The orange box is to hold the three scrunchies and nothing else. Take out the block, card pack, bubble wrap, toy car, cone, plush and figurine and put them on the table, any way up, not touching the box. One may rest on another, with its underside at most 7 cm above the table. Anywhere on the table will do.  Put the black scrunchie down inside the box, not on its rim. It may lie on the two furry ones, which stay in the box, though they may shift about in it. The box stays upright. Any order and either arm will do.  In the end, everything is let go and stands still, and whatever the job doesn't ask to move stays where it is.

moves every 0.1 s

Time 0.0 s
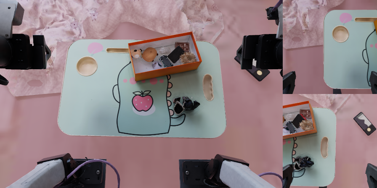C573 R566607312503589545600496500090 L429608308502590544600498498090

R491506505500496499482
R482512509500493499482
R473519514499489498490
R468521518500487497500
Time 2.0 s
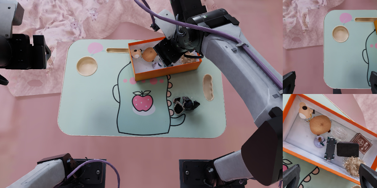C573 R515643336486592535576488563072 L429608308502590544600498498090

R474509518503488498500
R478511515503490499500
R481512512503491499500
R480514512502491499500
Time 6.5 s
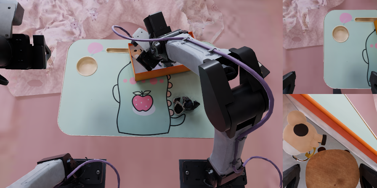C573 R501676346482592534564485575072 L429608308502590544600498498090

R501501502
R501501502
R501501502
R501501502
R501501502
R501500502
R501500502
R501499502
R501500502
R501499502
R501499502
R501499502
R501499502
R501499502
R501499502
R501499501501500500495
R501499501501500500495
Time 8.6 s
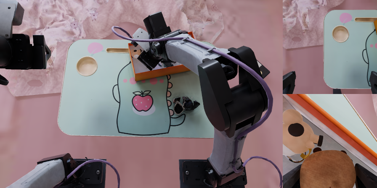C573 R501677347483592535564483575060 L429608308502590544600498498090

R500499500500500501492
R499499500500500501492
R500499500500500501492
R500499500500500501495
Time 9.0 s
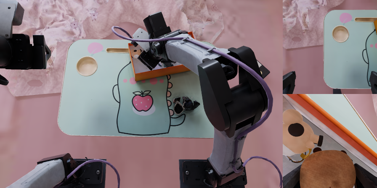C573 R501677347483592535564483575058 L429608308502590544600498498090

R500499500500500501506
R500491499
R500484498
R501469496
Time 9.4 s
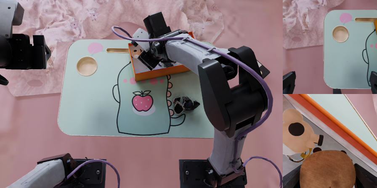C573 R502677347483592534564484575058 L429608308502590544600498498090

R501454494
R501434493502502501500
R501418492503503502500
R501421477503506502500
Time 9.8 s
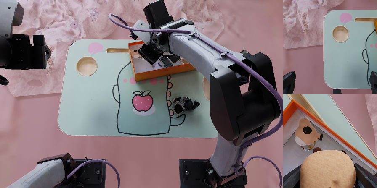C573 R501661346483592536564483575058 L429608308502590544600498498090

R504432459501508501500
R506460445498509500500
R508482442496510500500
R510497444496511499500
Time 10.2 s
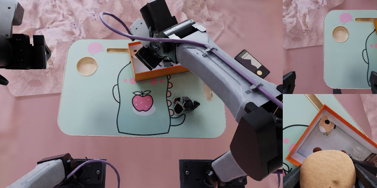C573 R501648332484591537568483572058 L429608308502590544600498498090

R509500448497511500500
R507496452500511501500
R506492454502511502500
R506499458502512502500
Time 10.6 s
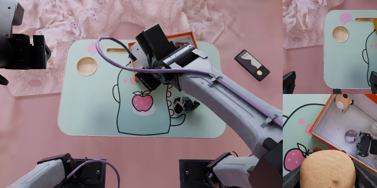C573 R502650318487593535571484568058 L429608308502590544600498498090

R507509461502512502500
R507515466502512501500
R505524479502512502500
R502528492504511503500
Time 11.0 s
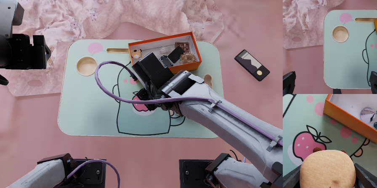C573 R504658304491594534576484563058 L429608308502590544600498498090

R501530502505510504500
R500529505505508503500
R498526507504506503500
R497521507504504503500
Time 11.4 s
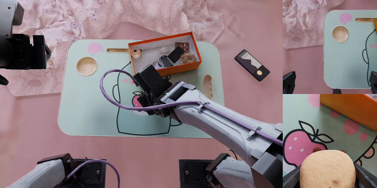C573 R505669303493594535579484559058 L429608308502590544600498498090

R497512506504503503500
R498510505504503503500
R499509504504503502500
R500510502503503502500
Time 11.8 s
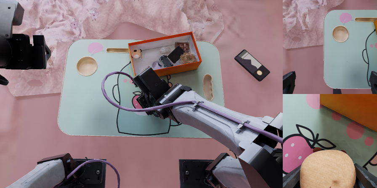C573 R504673305492593537580484558058 L429608308502590544600498498090

R501508501502502501500
R500507502502502501500
R500507503502502501500
R501506501
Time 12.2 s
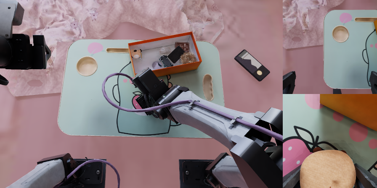C573 R503675305491592537580484558058 L429608308502590544600498498090

R502506501
R502506501
R502505501
R503503500
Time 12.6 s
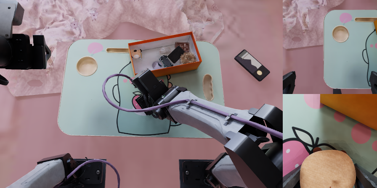C573 R503677306491592537580484558058 L429608308502590544600498498090

R503501499
R503500499
R503500499
R504500499
R504500499
R504500499
R504500499
R504500499
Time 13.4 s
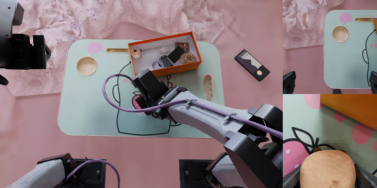C573 R503677306491592538580484558058 L429608308502590544600498498090

R503500499
R502499500
R502499500
R502498499
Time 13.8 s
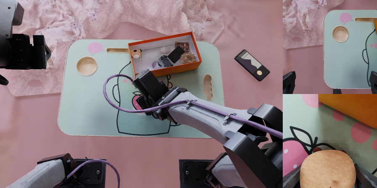C573 R504677306492592538581484557058 L429608308502590544600498498090

R501498499
R501498499
R501498499
R501498499
R501498499
R501498499
R501498499
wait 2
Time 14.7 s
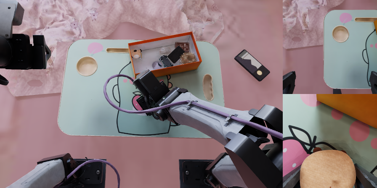C573 R504677305492592538581484556058 L429608308502590544600498498090

hold
hold
hold
R499500500500500500518
R499500501500500500518
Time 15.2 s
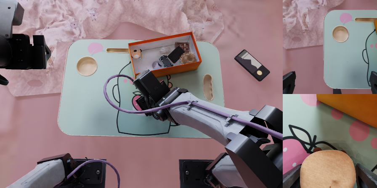C573 R504677305492592538581484556069 L429608308502590544600498498090

R499500501500500500512
hold
hold
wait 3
R499490501 L509505505501498501460
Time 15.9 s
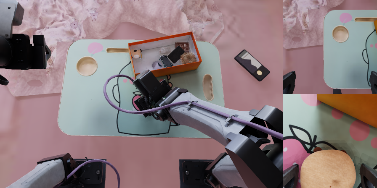C573 R504677305492592538581484556075 L429608308502590544600499498081

R500480501 L518510509501496502460
R499465501 L527516515502494502478
R498455502 L529516518504490503500
R500457500 L524513518506488503500
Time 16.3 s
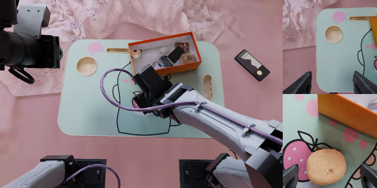C573 R503667306490591540581484556075 L440614311501591542600501497050

R509462496 L523513520507486504500
R518465491497500498500 L522514522507485504500
R523465491497500497500 L524516524507485504500
R532472491 L526519525506485504500
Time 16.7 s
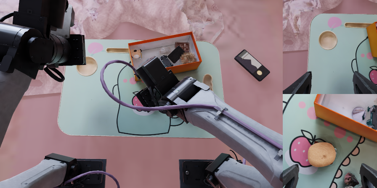C573 R507654305491591541582484555075 L450620316494589546600505504050

R539483490 L525519525506485504500
R546493486497498498500 L526518524506485504500
R533501486496497498500 L514511518506487503500
R531505485496495498500 L515512517506488503500
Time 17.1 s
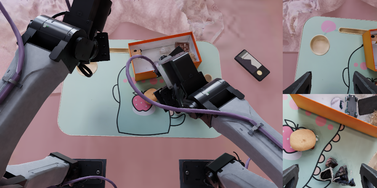C573 R520649304493591542584483552075 L460626322487587547599508512050

R532505487497495499500 L518511518506488504500
R540504486497495499500 L524517521506488505500
R529502489498495500500 L519512516505490504500
R526502489498494500500 L518507518506489503500
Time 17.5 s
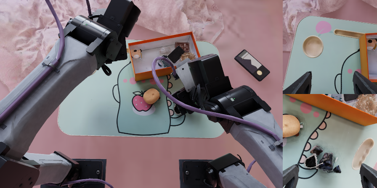C573 R532649301494591542584482551075 L468633326480586547597513519050

R528504488497493500500 L520504520508489503500
R537504486497495500500 L526508523507488504500
R526503488498494500500 L519509515505491504500
R520504488497492501500 L518510515505490504500
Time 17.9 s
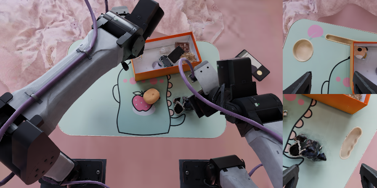C573 R543648299496591542584481550075 L477637331475584549596514526050

R519504488497492501500 L519509516506489504500
R526504488497494501500 L525511520506489505500
R520503489498493501500 L528518518505489506500
R512503491498492502500 L526520515504489507500
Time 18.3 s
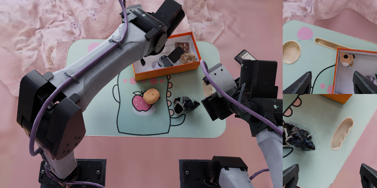C573 R553648297497591541584480550075 L488643338470581550593514534050

R507504492498492503500 L523519515504488508500
R501503494499493503500 L511511509503490507500
R498503496499494503500 L506512506503491507500
R494503497500495503500 L502512503502492507500
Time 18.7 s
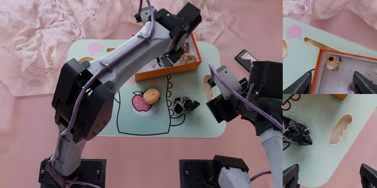C573 R555648296496592540583481553075 L496648342464579550590515541050

R494502498500496503500 L504514506502493507500
R495503498499496503500 L504516504501494507500
R495503498499497503500 L502514502501496507500
R495503498499497503500 L499510500501497506500
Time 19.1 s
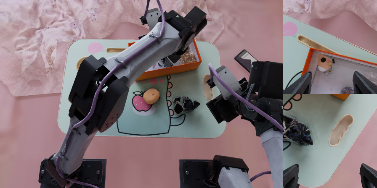C573 R555648296495591540582480554075 L499653344461577549588516545050

R495503498499497503500 L497508500501497505500
R496503498499498503500 L496507501501498505500
R496503498499498503500 L497509501501498505500
R495503498499498503500 L497510501501499505500
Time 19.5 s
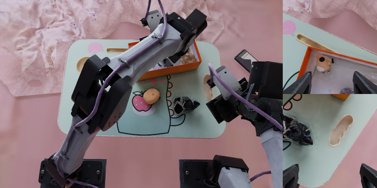C573 R555648296495591540582480554075 L500656344460577549587517546050

R495503498499498503500 L498510501501499505500
R496503498499498503500 L497508501500499505500
R496503498499498503500 L496507500500499505500
R496503498499498503500 L495505500500499505500
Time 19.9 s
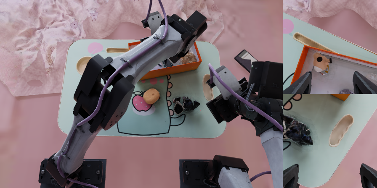C573 R555648296495591540582480554075 L500657345459577549587517546050

R495503498499498503500 L495502500501499504500
R496503498499498503500 L495501500501499504500
R496503498499498503500 L495502499500499505500
R496503498499498503500 L494502499500499505500
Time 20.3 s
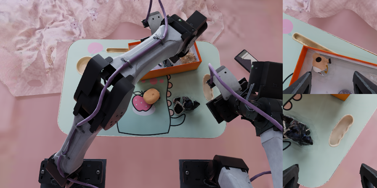C573 R555648296495591540582481554075 L500657345460577550587516546050

R495503498499498503500 L494502499500499505500
R495503498499498503500 L494502499500499505500
R496503498499498502500 L494502499500499505500
R497503498 L494502499500499505500
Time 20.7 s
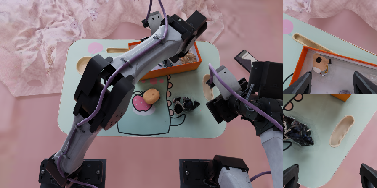C573 R554648296495591540582481554075 L500657345459576550587517546050

R497503498 L495502498500499504500
R497503498 L496501498500500503500
R497503498 L498499499
R497503498
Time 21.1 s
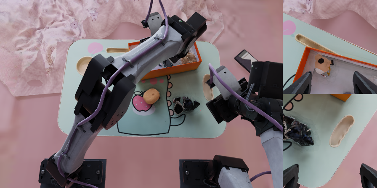C573 R554648296495591540582481554075 L499658345457575550586518547050

R497503498
R498503499
R498502499
hold
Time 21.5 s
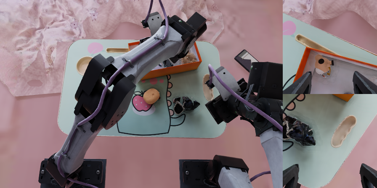C573 R554648296493592540581482555075 L499658345457575550586519547050

hold
hold
hold
hold
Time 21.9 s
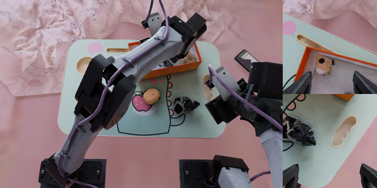C573 R554649295493592540581482555075 L499658345456575550586519547050

hold
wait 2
L495509500499501500500
L490518500498503500500
L485526500497505500500
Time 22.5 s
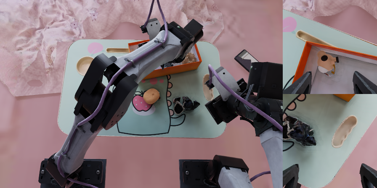C573 R554649295493592539581483556075 L496665342454575547586525544050

L487521505499506497500
L494506511502504494500
L499503513503503492500
L502504511503503492500
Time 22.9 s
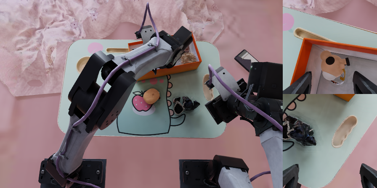C573 R554649295493592539581483556075 L492671342455576547587527541050

L500506507501503494500
L501506507501502494500
L502505508501501495500
L501505507501500495500
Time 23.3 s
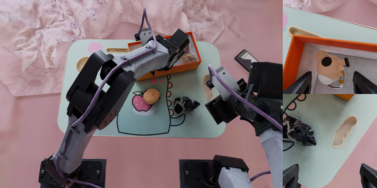C573 R554649295493592539581483556075 L491674343457576549589526538050

L502503506501500495500
L501506504500500496500
L501507504500500496500
L501507504499500496500
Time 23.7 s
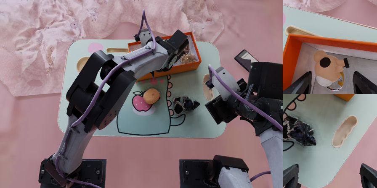C573 R554649295493592539581483556075 L491676343458576549589525538050

L501506506499500497500
L500504508499500497500
L500504507499500497500
L501504506499500497500
